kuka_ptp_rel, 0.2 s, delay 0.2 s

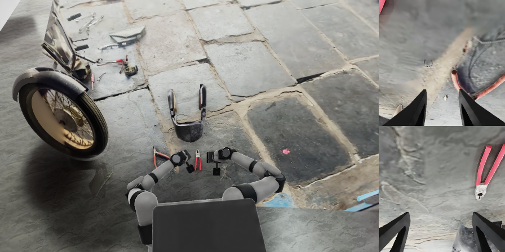R joints -44 52 -64 -100 -71 -29 -49, 442 -182 166, 30 -4 -95, 11 99 0, 69. L joints -26 21 -53 -88 -76 -5 -76, 477 42 108, 24 16 -96, -55 84 0, 35. Camera -131 15 1461, 54 -3 -84, -8 -100 -1

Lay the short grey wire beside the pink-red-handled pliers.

R: GRIP(69.5)
L: PTP_REL {A1 0.06, A2 0.22, A3 -0.06, A4 -0.15, A5 -0.01, A6 0.08, A7 0.10}
L: GRIP(35.8)
